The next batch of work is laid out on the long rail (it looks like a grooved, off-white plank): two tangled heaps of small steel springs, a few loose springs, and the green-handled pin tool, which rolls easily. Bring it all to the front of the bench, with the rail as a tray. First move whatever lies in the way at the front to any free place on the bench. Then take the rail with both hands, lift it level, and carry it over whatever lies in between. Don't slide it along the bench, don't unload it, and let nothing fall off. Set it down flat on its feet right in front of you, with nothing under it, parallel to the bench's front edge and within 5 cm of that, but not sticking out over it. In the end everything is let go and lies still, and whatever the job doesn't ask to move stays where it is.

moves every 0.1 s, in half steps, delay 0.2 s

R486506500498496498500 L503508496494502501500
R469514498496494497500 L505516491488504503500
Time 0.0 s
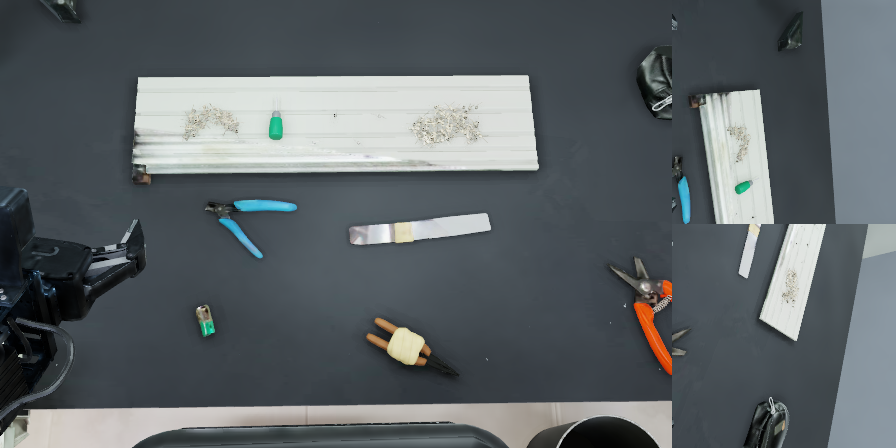C573 R604666282470559575592499538107e577646172 L438667308512557581599499485107e421662196

R439526495491486491493 L511526489476506505490
R419536494487480490493e523464473 L516538484469508508490
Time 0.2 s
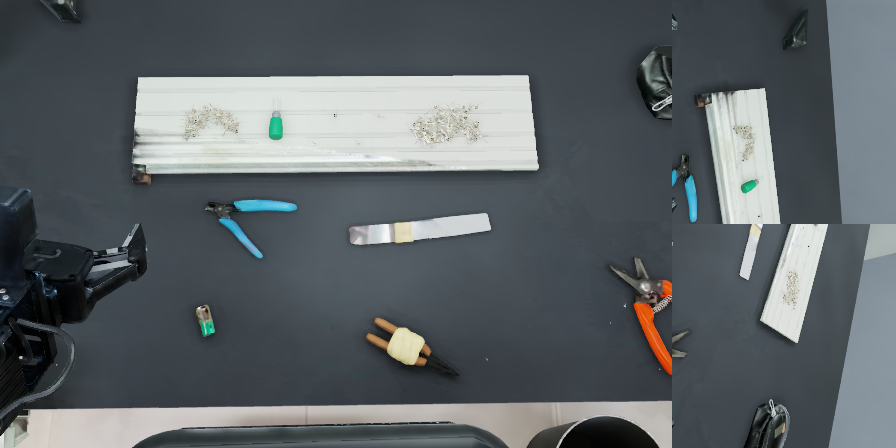C573 R602666282469560574592499539107e577646171 L438668307513560579599500484107e420662197

R398544492482476488488e537458475 L503554475453508514483e380468605
R390552487480474486492 L506566465442512517488e364448621
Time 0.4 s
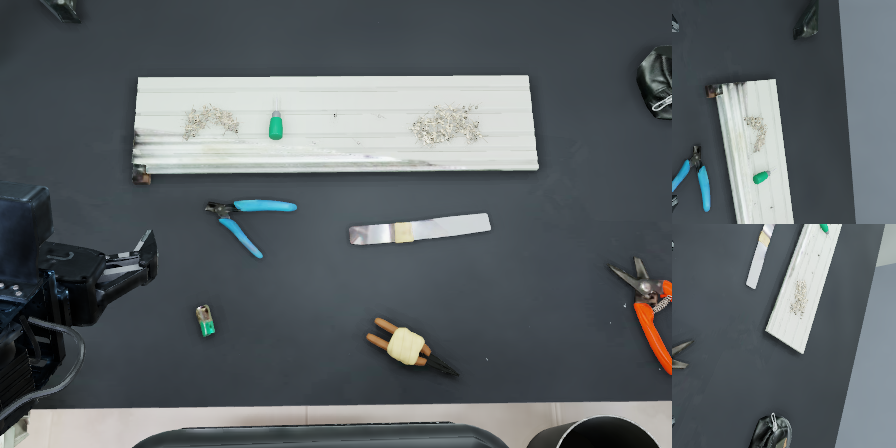C573 R596669282468563571590496544104e578644169 L441671306514565575598499482102e418662201

R384550488482472486489 L511574456430516519483e347424636
R384550488480472486492 L508584449420516524488e353406647
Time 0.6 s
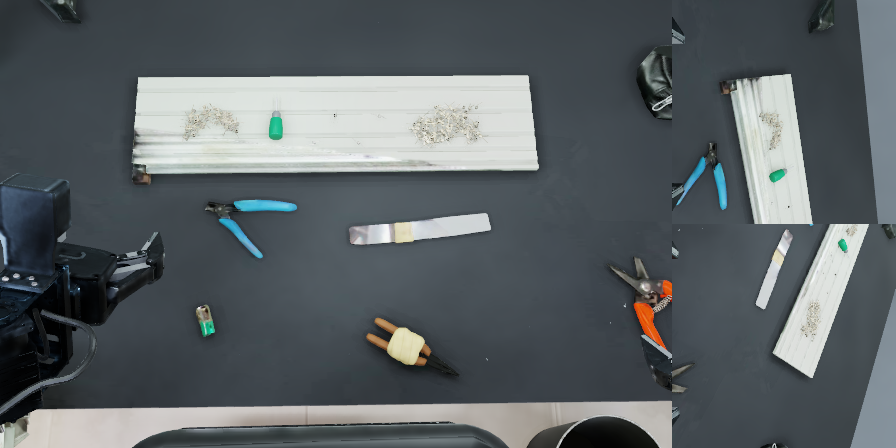C573 R583675282466571562585494553095e583640168 L444675304515573567598500479089e409660209

R384548490480472488489 L501590443418506524483e384410637
R382544494484472488492 L495590444425496525489e414414619
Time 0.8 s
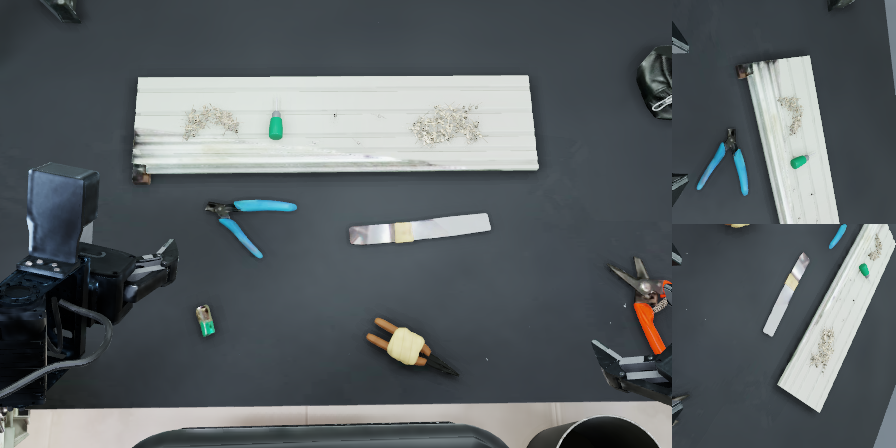C573 R572681280465577554580494560089e588638170 L449679301518582554596497473079e399655219

R385542496484472486489 L503574457448474518485e448440571
R383540496484470488493 L520550469473460507490
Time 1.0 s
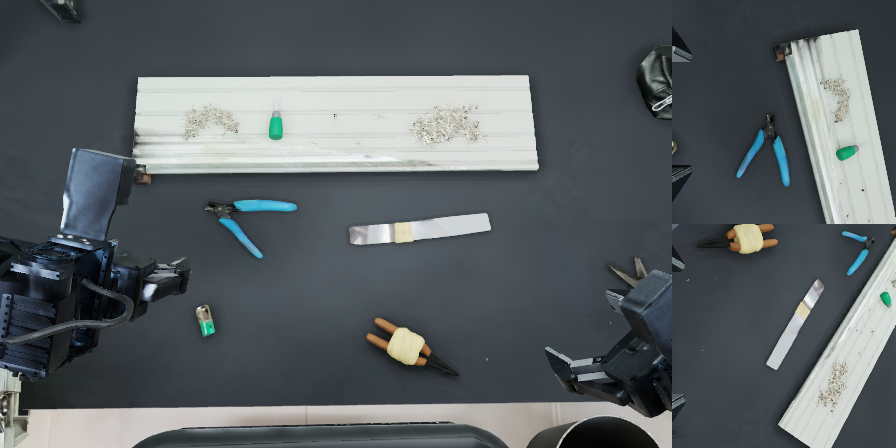C573 R561686279465582545574494567083e594639177 L449688295511595529597497476070e391648229

R385536502486470488489 L538538467480456500485
R387538502486472486492 L540536467482456500489e488476532
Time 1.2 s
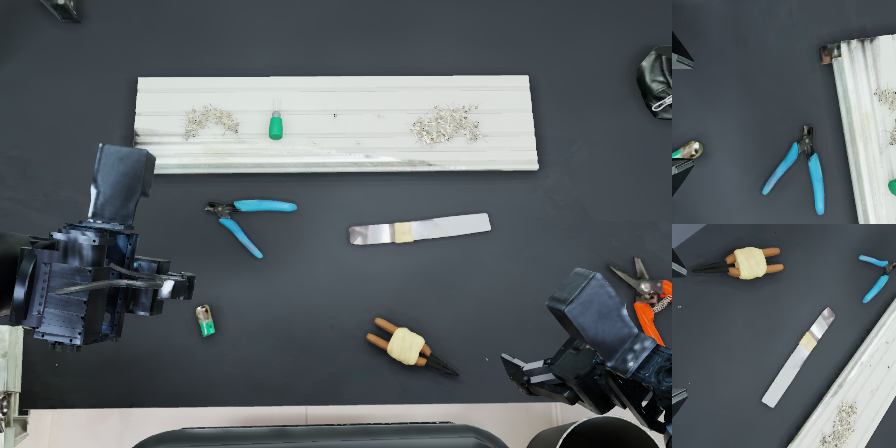C573 R550691278465586536567496574077e599642189 L451694293504598520600498492062e387644234

R396534507488474487490 L537530469484462502487
R405530512495472495494 L533524474486468502492
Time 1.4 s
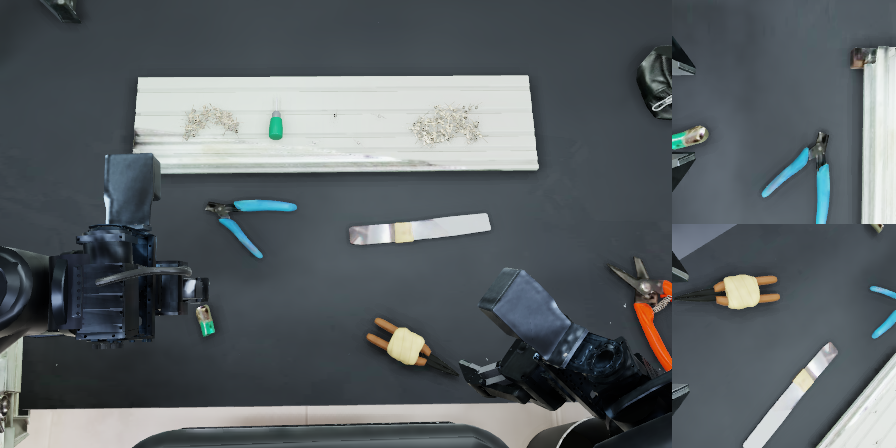C573 R542695277466590529562498579072e600645199 L454697290502599515600497506055e387643235

R442516507493486491500 L522512485492484501500
R464508502493494491500e401560498 L515506490496492500500e499486522
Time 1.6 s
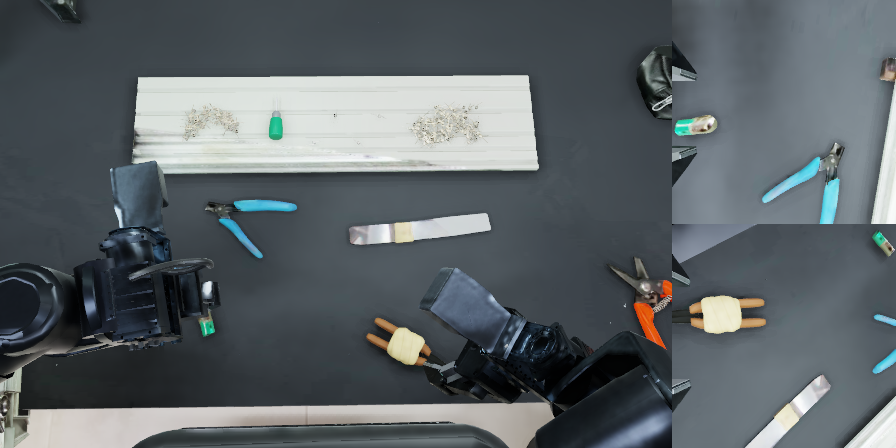C573 R532699277466591523554499584067e598650211 L457700288499600509598499521048e386641238

R456514489489496491500e401556498 L513506492496488500500e500490518
R458512485491494493500e424542501 L507504493496494500500
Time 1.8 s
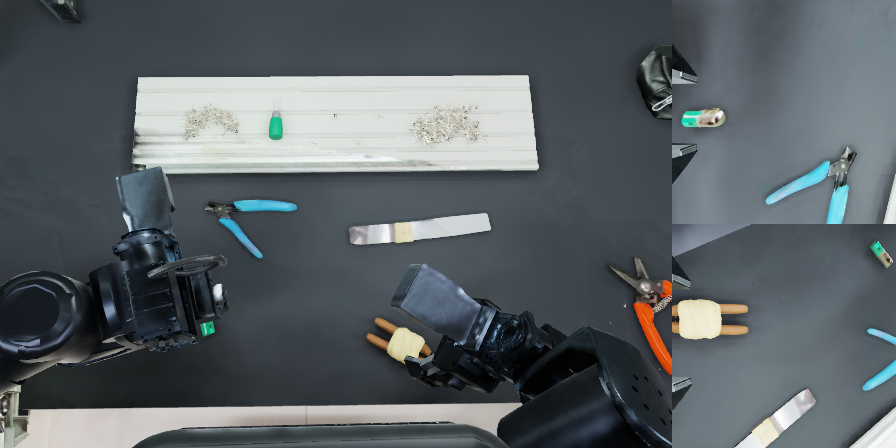C573 R529700279467592521550498586065e594653215 L459701286499600507597500526046e387640240

R464508484493494495500e448526504 L504502498
R477506491
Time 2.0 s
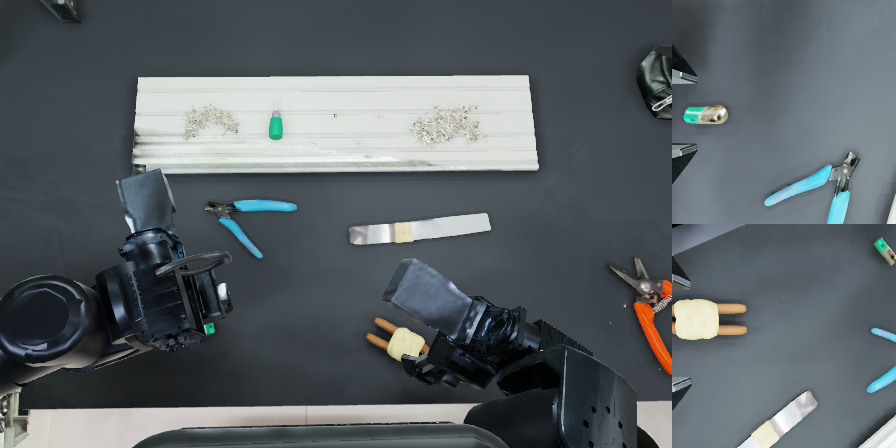C573 R526701279470594518550499587065e587657214 L460702285498600505595500530046e387639242

R492502499
hold
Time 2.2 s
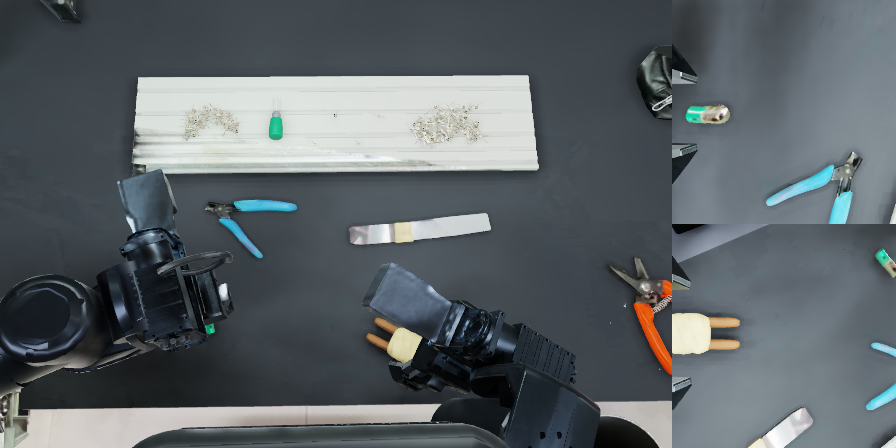C573 R524702277470594516548500588065e584659215 L460702286498600505595500530046e387639242

hold
hold
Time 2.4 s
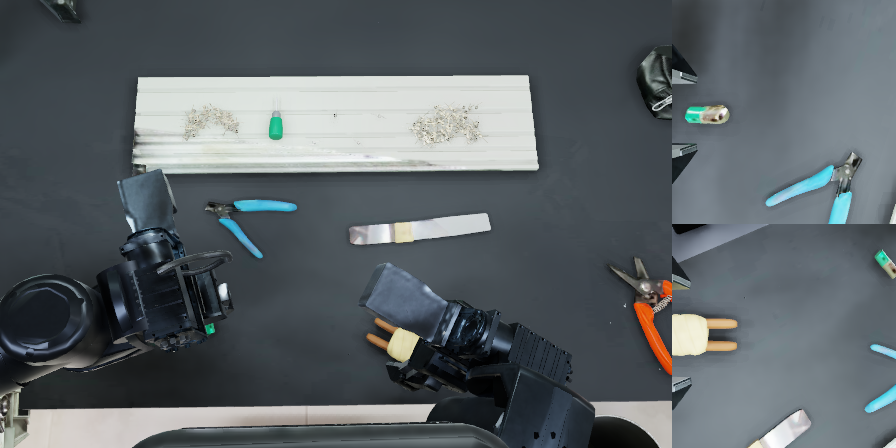C573 R523702277470594516548500588065e583659215 L461702286498600505596500530046e387639242

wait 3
R502512500 L500510500
R502524502 L500522500500498500500
R504542498e464510436 L498542500500494500500
R504554498500504500500e455510429 L500556496500494500500e503500506
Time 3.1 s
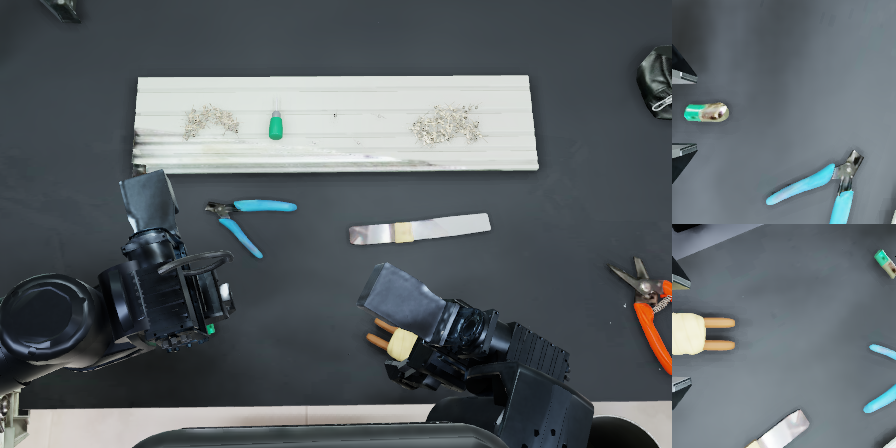C573 R523703278470594517548499588065e582659213 L461703286499600505596500530046e387640242

R505552489496506500500 L497548494e501496512
R505538489 L494532499
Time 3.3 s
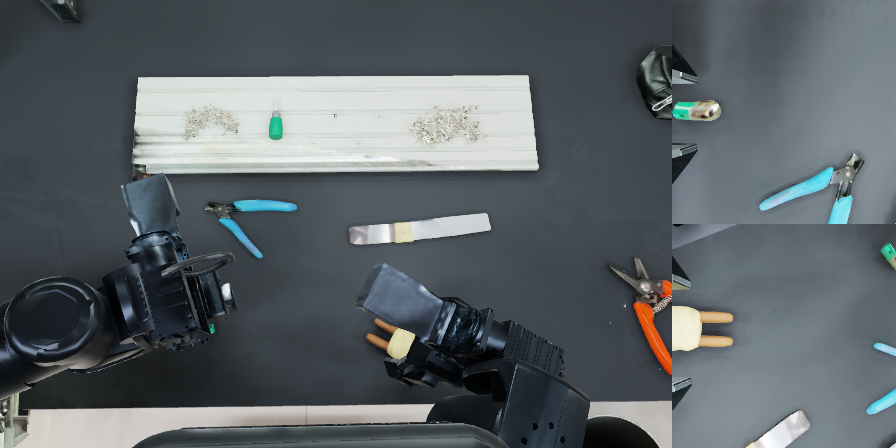C573 R523709279471594518548498588065e578660207 L462709286500600505595499532046e388640242

R504526498 L492522503
R501520496e483502476 L498518500
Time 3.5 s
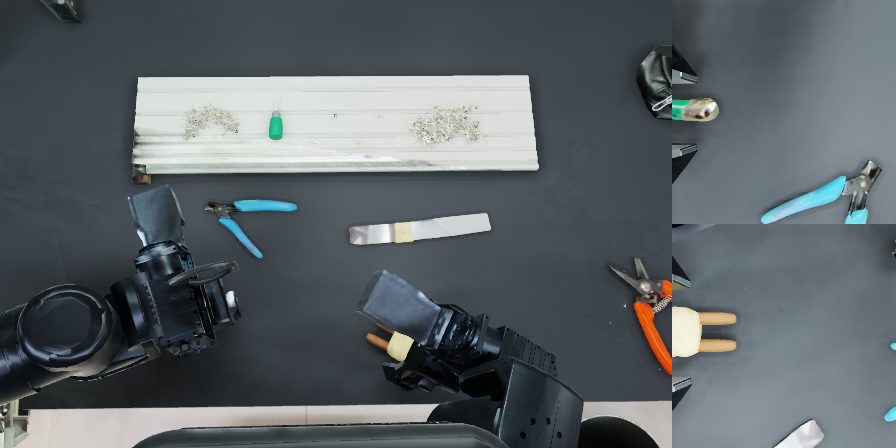C573 R523712278471594517549499587065e576661203 L461713286499600505595499532046e388640243

R502510498500500500460e486500482 L498512500500500502460
R501506494498500502460 L500506498500500500460e499494508
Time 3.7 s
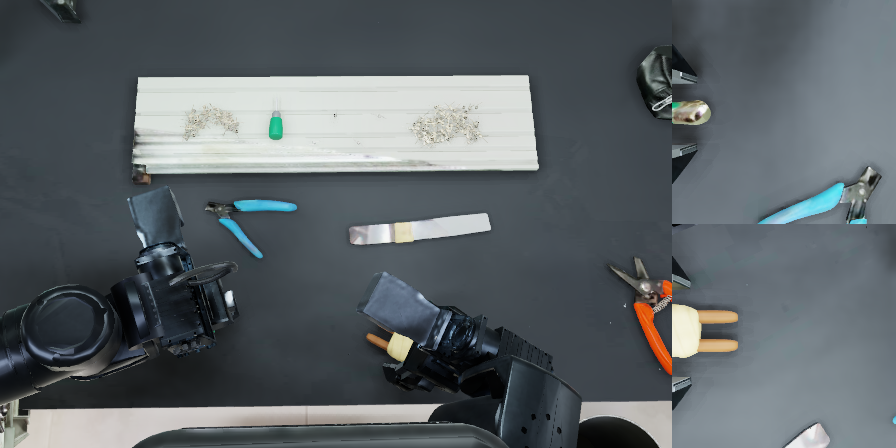C573 R524714278471594517549499587065e575661202 L461714286499600505595500532046e388640243

R502502498500500500460 L500502498500500500468e497492506
R502502498500500500462 L496500500500500502484
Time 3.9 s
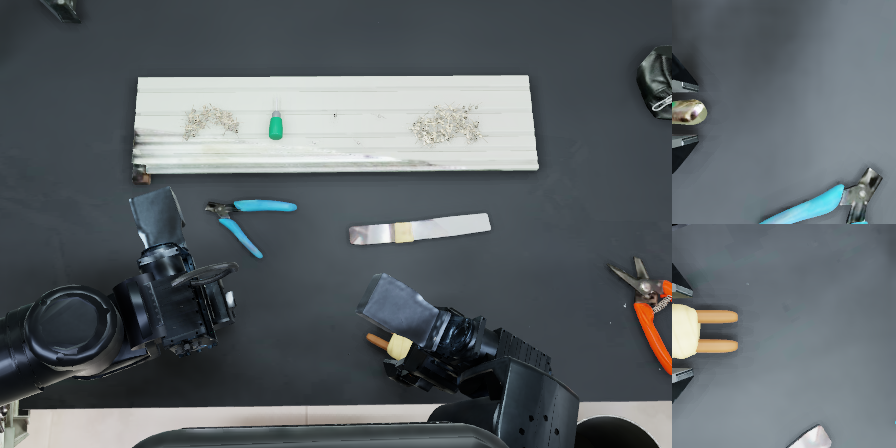C573 R524715278470594517549500587040e573661201 L461715286499600505595499532018e388640244

R500502498500500500461 L496500500500500502484
R500502498500500500461 L498500500500500500484
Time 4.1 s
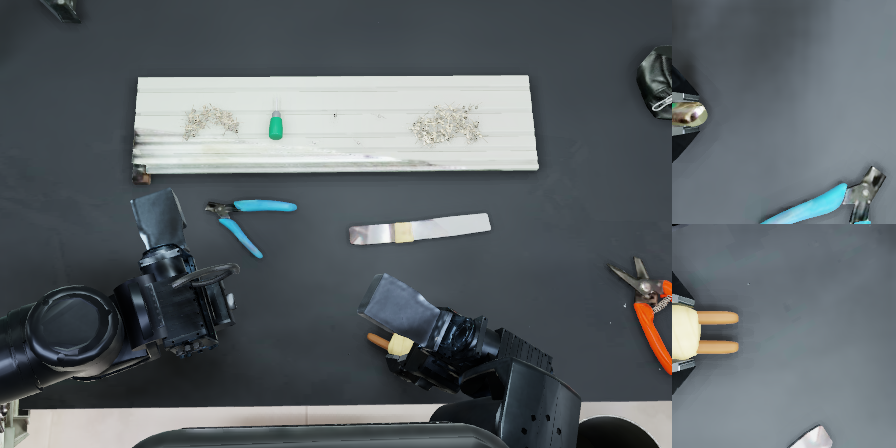C573 R524715278470594517549500587040e574661200 L461715286499600505595500532018e388640244

R500488498 L498486500
R500474498 L498472500
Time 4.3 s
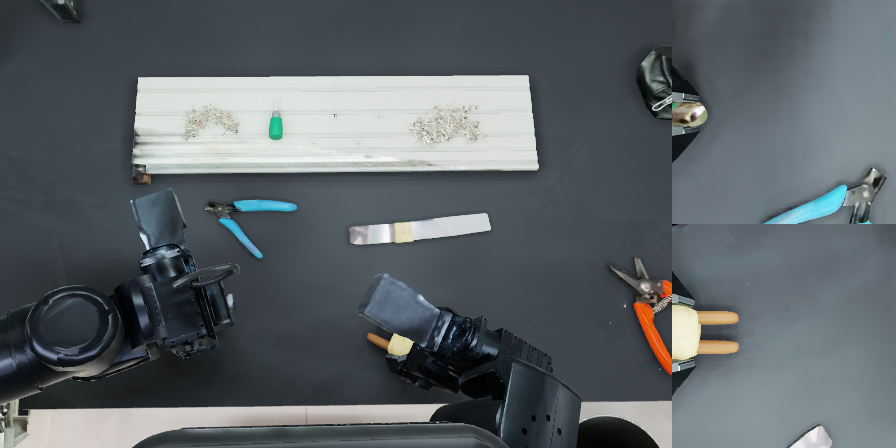C573 R524715278470594517549500587040e574661200 L461715286499600505595500532018e388640244

R498450502 L500450502
R501434506 L500434504
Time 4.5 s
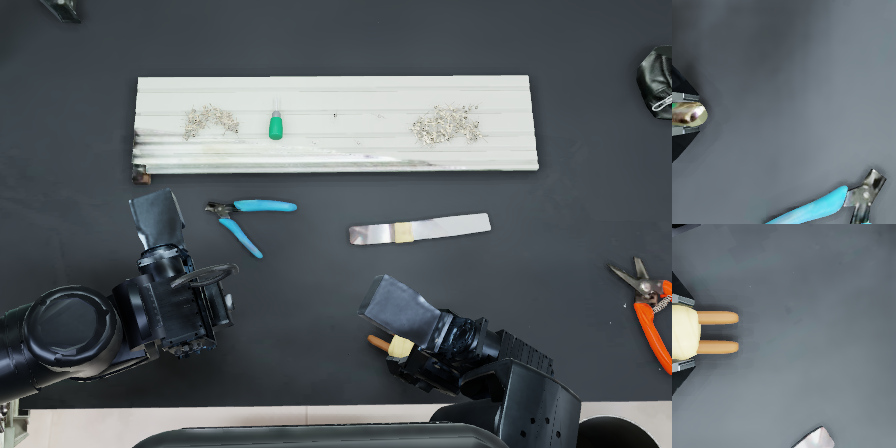C573 R524714277470594516549500587040e574661201 L461714285498600504595500532018e388639244

R499442508e494504517 L501442506e486470520
R497456510e482506504 L503458506e489470522
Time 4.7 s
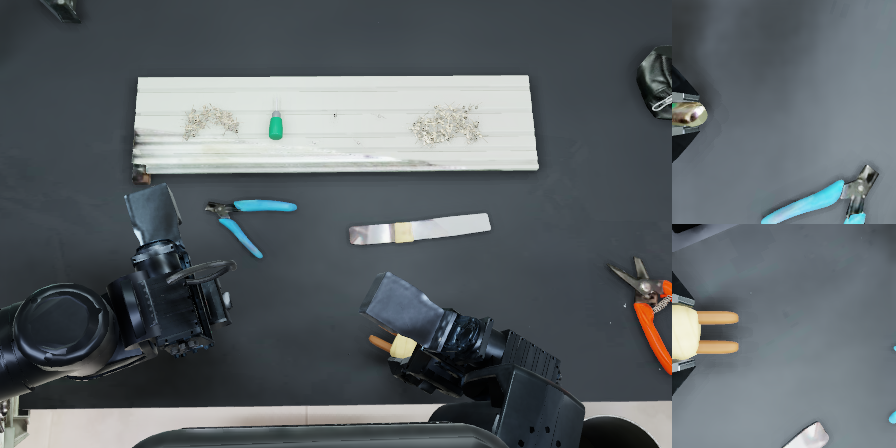C573 R524707277470594516549501587040e575661204 L460707285498600504595500532018e386637245

R496480502 L500478502
R498492502 L500492502
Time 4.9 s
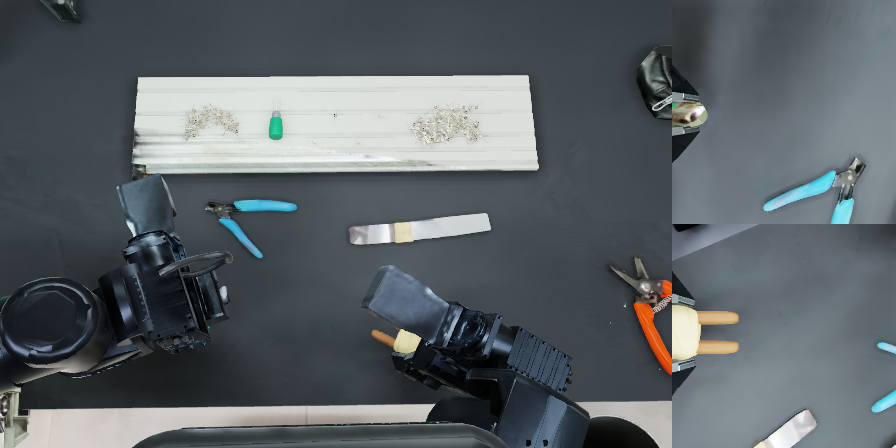C573 R524702277471594516549500587040e575661205 L461702286499600505595500532018e385635246

R498496502
R500496502
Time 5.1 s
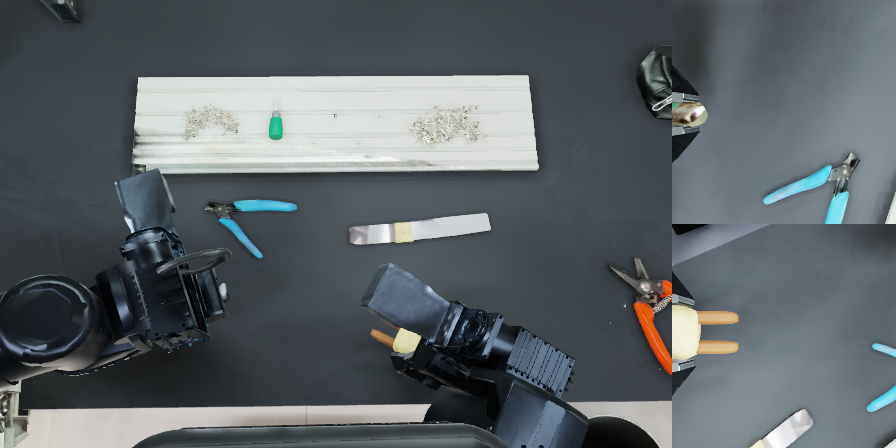C573 R524702277471594516549500587040e574662205 L461701286499600505595500532018e385634247

R500496502
R500496502
R500498502
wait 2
R513500508500504500490 L493500505
R526500517500508500490 L487500510
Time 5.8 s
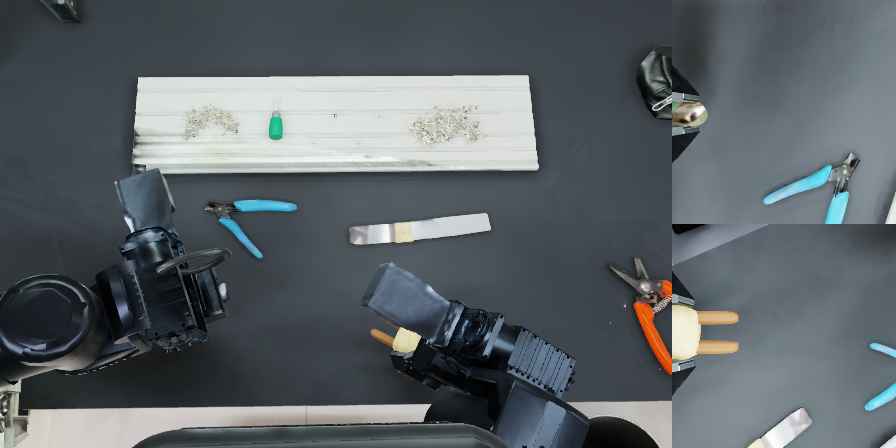C573 R524701278470594517549500587040e574662205 L461701286499600505595500532018e384634247

R552500532500514500490 L474500521500504500490
R570500544500518500490e502500500 L465500530500508500490e484464514
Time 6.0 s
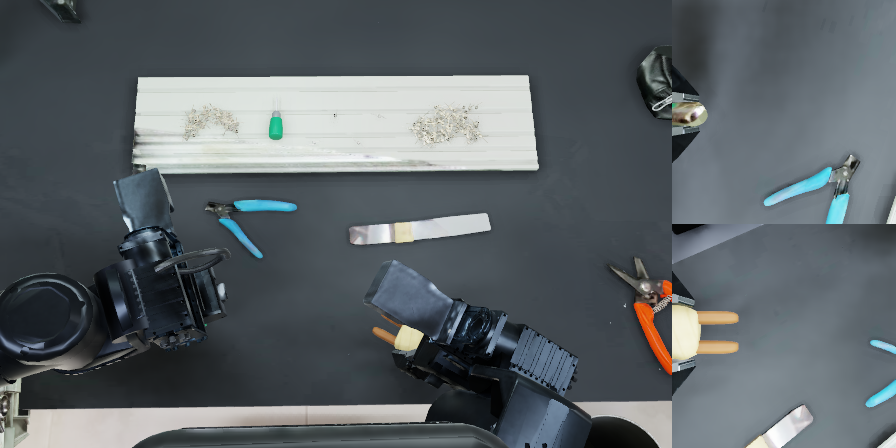C573 R525701278470594517550500587040e574661205 L460701286499600505595500532018e384633247

R591500555502522498490e502500504 L451498544502508502490e480456515
R595504553500526500490 L444498549502510502490
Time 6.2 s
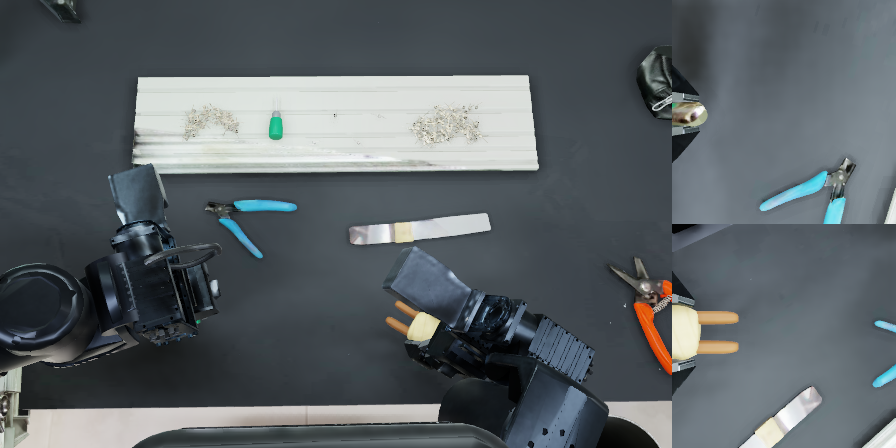C573 R530701282471594518554500584040e575661205 L458702288499600504596499529018e383631248

R600502558500526498490 L438498552502510502490
R600500560500526498490 L434498554502510502490
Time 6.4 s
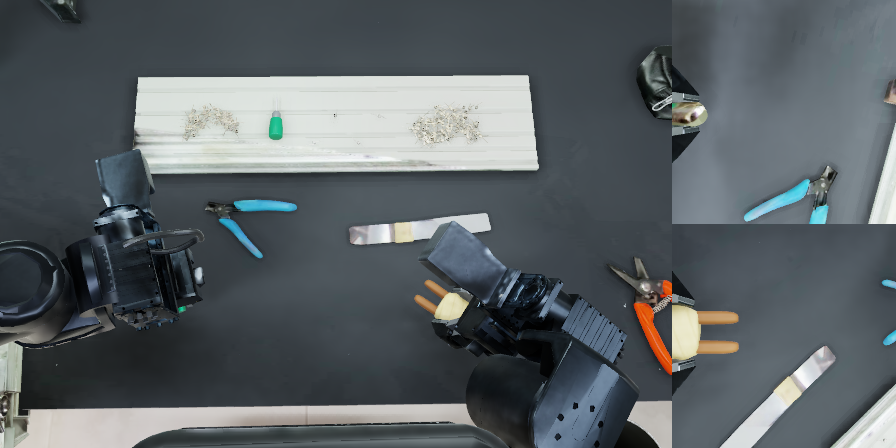C573 R542701289473594521563501578040e576661206 L451702293499600504597499524018e380626249

R600498562502526498490 L434498556502510500490
R600498562502526498490 L434498556502510500490
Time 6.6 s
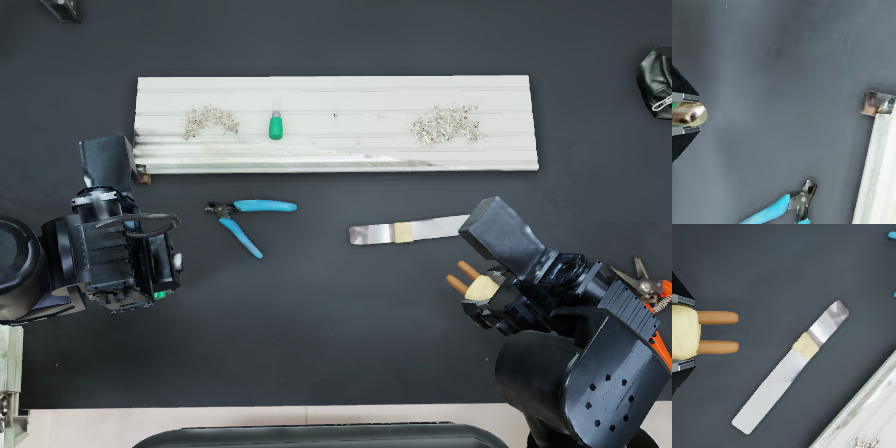C573 R551701295475594523569501572040e577661209 L445702298499600504598500520018e379623250

R602498562500524498490 L434496556502510502490
R602498562500524500490 L434496556502510502490
